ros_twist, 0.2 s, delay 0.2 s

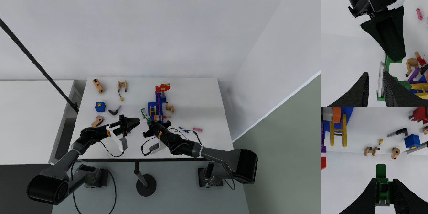R 227 4 209, 67 49 -56, -51 85 14, 22. L 220 70 245, 43 -89 -16, -24 6 -97, 21. Camera -120 -36 980, 50 -1 -87, 0 -100 1

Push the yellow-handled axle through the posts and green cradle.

right_twist: {linear: {x: 0.070, y: 0.001, z: -0.033}, angular: {x: -0.06, y: 0.01, z: -0.30}}
right_gripper: {position: 0.000}
left_twist: {linear: {x: 0.024, y: 0.027, z: 0.008}, angular: {x: -0.13, y: 0.24, z: 0.29}}
left_gripper: {position: 0.019}
